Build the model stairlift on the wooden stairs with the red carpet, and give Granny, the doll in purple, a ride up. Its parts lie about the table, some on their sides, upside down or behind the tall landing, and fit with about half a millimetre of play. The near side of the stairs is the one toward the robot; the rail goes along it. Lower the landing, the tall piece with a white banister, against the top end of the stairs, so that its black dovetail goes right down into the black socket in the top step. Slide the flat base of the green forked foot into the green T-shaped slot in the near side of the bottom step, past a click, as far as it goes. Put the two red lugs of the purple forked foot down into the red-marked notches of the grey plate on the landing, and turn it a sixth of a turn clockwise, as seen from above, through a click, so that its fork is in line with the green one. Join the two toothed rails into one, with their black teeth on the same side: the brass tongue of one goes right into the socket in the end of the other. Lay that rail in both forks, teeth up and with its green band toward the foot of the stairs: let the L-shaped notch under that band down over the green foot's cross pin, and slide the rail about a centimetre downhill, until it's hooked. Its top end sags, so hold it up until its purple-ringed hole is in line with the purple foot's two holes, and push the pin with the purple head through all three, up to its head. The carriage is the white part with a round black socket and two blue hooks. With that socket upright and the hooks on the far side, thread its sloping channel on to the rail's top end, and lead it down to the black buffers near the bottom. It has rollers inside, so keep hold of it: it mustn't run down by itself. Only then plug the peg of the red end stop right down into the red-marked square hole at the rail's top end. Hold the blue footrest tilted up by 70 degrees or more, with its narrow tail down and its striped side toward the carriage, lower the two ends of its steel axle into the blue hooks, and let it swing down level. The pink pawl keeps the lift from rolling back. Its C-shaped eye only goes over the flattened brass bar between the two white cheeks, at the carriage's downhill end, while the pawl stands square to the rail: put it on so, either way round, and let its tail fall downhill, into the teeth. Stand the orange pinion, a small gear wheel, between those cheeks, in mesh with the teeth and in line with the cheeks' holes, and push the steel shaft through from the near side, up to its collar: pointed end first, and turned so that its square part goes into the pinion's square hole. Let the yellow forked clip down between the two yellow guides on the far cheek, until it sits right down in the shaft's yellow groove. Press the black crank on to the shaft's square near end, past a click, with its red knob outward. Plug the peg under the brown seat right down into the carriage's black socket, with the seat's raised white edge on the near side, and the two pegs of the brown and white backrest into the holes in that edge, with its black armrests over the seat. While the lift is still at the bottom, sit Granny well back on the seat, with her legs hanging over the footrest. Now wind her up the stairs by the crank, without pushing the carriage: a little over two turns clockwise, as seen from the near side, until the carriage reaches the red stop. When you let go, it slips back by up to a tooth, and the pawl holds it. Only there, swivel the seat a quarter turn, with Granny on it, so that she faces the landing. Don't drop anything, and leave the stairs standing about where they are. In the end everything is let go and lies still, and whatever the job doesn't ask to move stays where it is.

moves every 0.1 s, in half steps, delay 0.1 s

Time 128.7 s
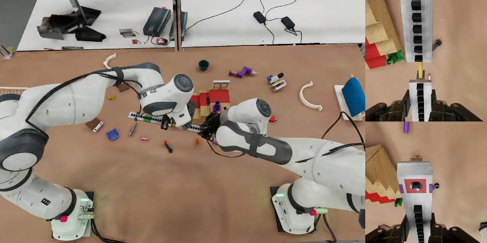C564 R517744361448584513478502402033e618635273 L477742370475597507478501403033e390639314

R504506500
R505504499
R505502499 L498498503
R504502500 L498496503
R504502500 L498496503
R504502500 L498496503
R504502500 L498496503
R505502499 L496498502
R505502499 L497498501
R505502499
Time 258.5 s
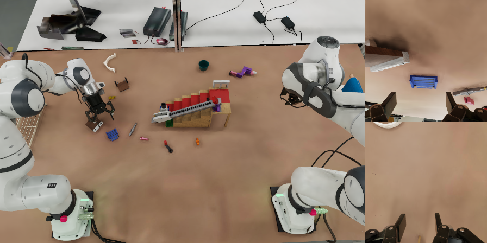C564 R615733395501600500515500401048e619634278 L395790391534571439586504552078e361657348

R498502503
R500502504
R500502504
R498502503
R498502503
R498502503
R498502503
R498502503
R498502503
R498502503
R498502503
R498502503
R498502503
R497500505
R497500505
R497498505
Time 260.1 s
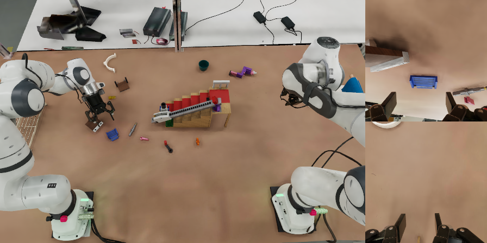C564 R616733394501600499515499401048e619634278 L395790391534571439586504552078e361657348

R497498505
R498498503
hold
hold
hold
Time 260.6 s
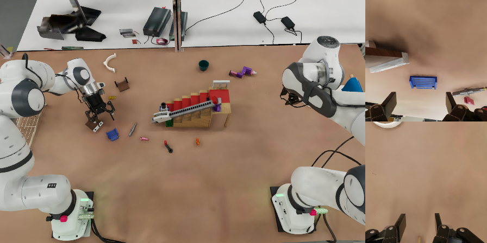C564 R615733395501600500515500401048e619634278 L395790391534571439586504551078e361658348

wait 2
L506510490
L512522479499500497500
L518532471500500496500
L520536463
L516530465500500496500
L517524468
L514518473
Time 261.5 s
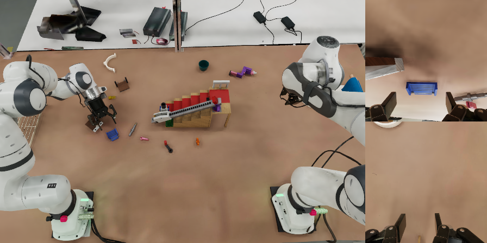C564 R615733395501600500515500401048e619634278 L397796388536570438586502552078e361659349

L513514475
L513510478
L513510478
L513512478
L511510481
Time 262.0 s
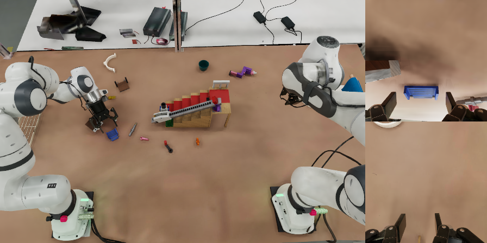C564 R615733395501600500515500401048e619634278 L398799385536570438586501552078e361660350

L509508482
L508506484
L508504486
L508502486
L507500488
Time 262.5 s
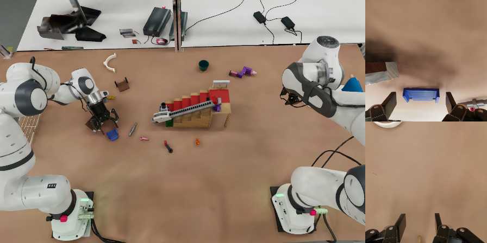C564 R615733395501600500515500401048e619634278 L399800384536570438586501552078e362660350

L507500488
L506500490
L507500488
L506498490
L502498492
L500494496
L498494499
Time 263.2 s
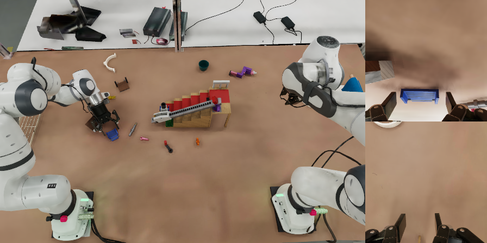C564 R615733395501600500515500401048e619634278 L400801382536570438586501551078e362660350

L497492501
L497492501
L497492501
L498492499
L497494498
L498496496
hold
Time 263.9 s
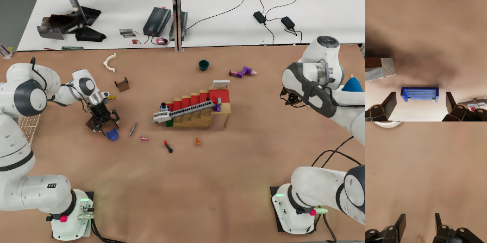C564 R615733395501600500515500401048e619634278 L400800383536570439586501551078e362659349

hold
hold
hold
hold
L499502502500500500460
L501502503500500500460
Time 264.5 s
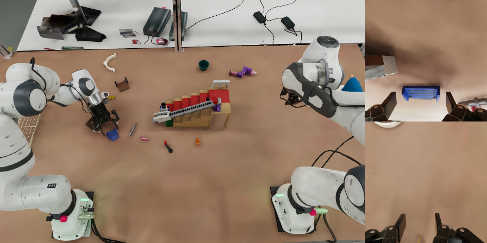C564 R615733395501600500515500401048e619634278 L400800382536570439586501551078e362659349

L501502503500500500460
L501502503500502500460
L502502501500502500460
L501502503500502500460
L501502503500502500460
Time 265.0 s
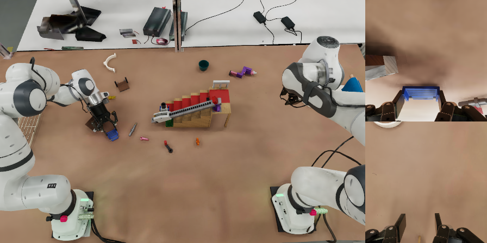C564 R615733395501600500515500401048e619634278 L400800382536570439586501552056e362659349

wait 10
L498504499
hold
hold
hold
hold
hold
L501496498
L501490498
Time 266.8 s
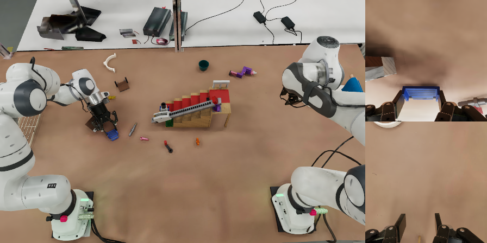C564 R615733395501600500515500401048e619634278 L400800383536570438586501551056e362659349

L501482498
L501472498
L499462497
L499454497
L498444496
L496436495
L497420493
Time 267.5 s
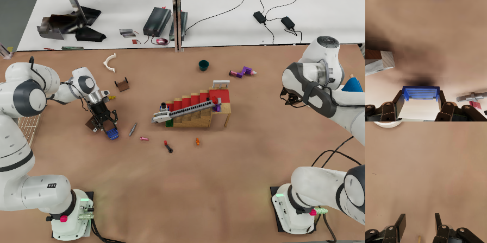C564 R615733395501600500515500401048e619634278 L400797383536569438587500550056e362658348

L497408493
L500388493505496503490
L504372493511496505490
L515354498523496505490
L527342498532496505490
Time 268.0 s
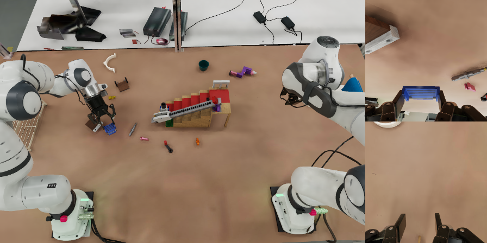C564 R615733395501600500515500401048e619634278 L400783386534571439588498547056e363651341

L540336496542498504490
L547336496548498506490
L555348498552500506490
L557362502556500508490
L568384511556500508490
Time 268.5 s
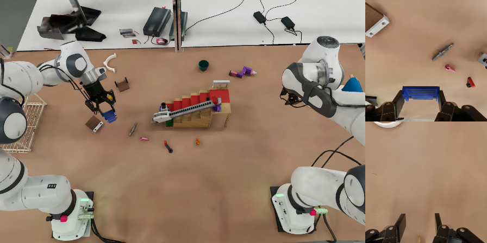C564 R615733395501600500515500401048e619634278 L408755391529585457591489540056e367637319

L576402518554500507490
L580430523551500508490
L580452525547500507490
L562472521538500507490
L557484525537500508490
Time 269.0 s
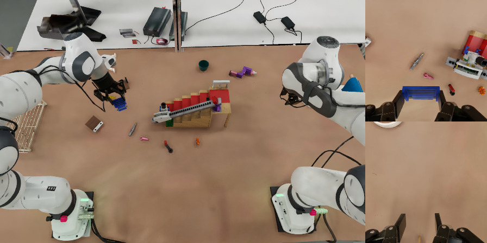C564 R615733395501600500515500401048e619634278 L426739398524596488594480528056e372632301

L557490530538500511490
L549492527535500512490
L558494528535500512490
L565496532538502511490
L560498532534500509490
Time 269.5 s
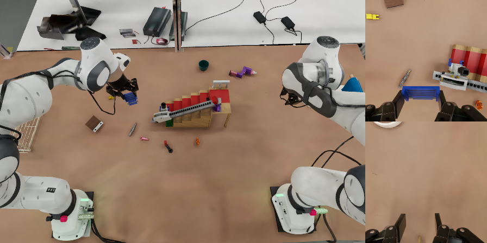C564 R615733395501600500515500401048e619634278 L438738404516598509597482518056e375632300

L567504536532502510490
L571508541532502510490
L572510544530502509490
L581516544529502506490
L586522547528502508490
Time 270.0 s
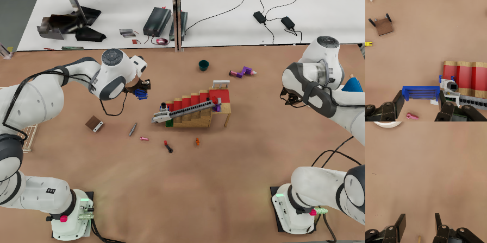C564 R615733395501600500515500401048e619634278 L450739411508595529599489508056e377634305

L588526548528502508490
L587538546526502507490
L585550545525502506490
L580558542525502506490
L567572532522500506490
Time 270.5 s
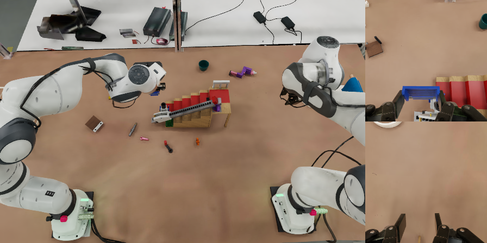C564 R615733395501600500515500401048e619634278 L464746418501588547600498502056e382639318

L558580521520500505490
L542570512516498505490
L526562499511496502490
L513550494507494500490
L504538493504494498490
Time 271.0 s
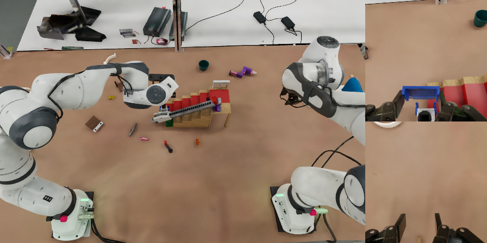C564 R615733395501600500515500401048e619634278 L472761418499584555600502499056e388645328

L500522496504494498490
L499518495502494497490
L500514493502494497490
L501516491502494497490
L500516488503494495490
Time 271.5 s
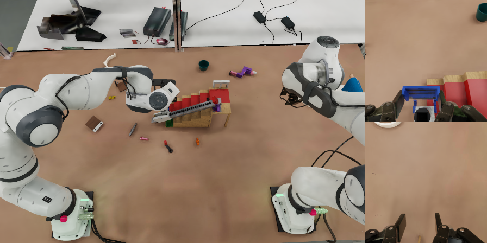C564 R615733395501600500515500401048e619634278 L472767417498584555600503499056e390647330

L499514490503494495490
L497514489502494497490
L498514487500496496490
L497512489500496496490
L497508489500494496490
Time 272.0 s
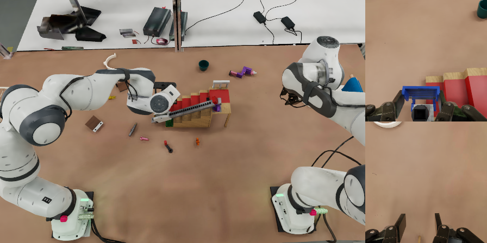C564 R615733395501600500515500401048e619634278 L473770416498583555600504499056e391648331

L496502491501494494490
L497498493503494495490
L497496493503496495490
L497496493502496497490
L495496492500496496490
